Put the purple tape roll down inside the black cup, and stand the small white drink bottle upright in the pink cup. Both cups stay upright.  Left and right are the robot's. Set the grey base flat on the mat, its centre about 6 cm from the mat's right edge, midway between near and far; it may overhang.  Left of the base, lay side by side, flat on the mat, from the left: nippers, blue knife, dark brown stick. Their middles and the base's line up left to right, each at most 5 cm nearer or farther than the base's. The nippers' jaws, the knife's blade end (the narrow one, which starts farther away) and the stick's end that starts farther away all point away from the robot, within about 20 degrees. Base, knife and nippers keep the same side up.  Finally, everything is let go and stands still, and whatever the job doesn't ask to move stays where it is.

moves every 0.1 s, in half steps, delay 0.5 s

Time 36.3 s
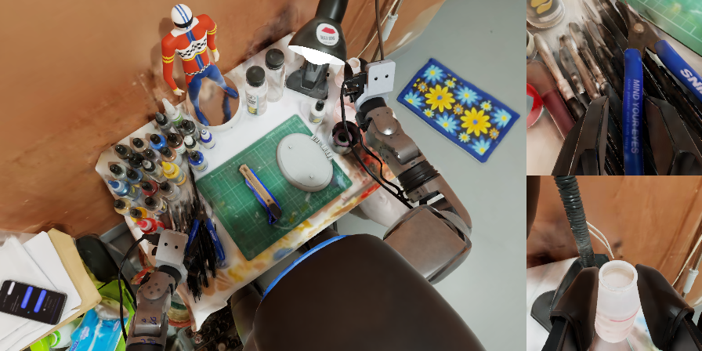C575 R545649353477514596597500523026e576637271 L462683267519570569597497476025e456628200

R505512471491502499490e502502473 L504504498
R507526483e491512476 L504504498
R509538489 L504504498
R509556496 L504504498
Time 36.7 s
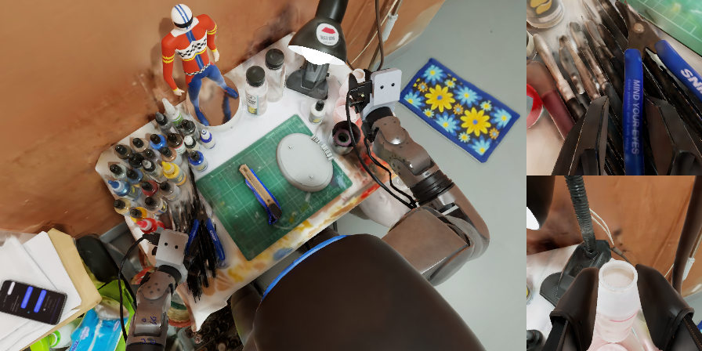C575 R547649344478523595597500523026e580635265 L462683268519569569597497476025e456628200

R505570496 L504504498
R503564495 L503504499
R503552495
R501530494
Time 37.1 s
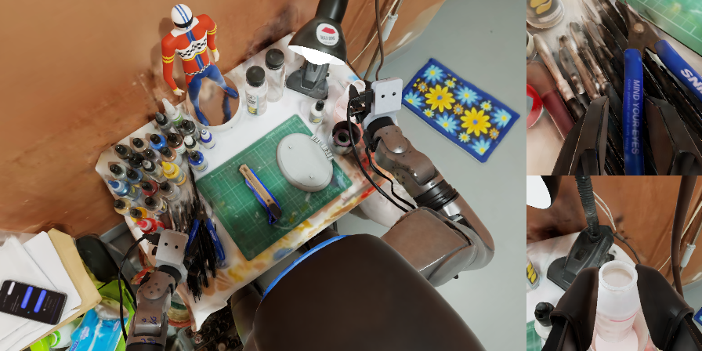C575 R548651341478526594597501522026e580635262 L462683268519569569597497476025e456628200

R500518496
R500510496
R500508496
R501508494
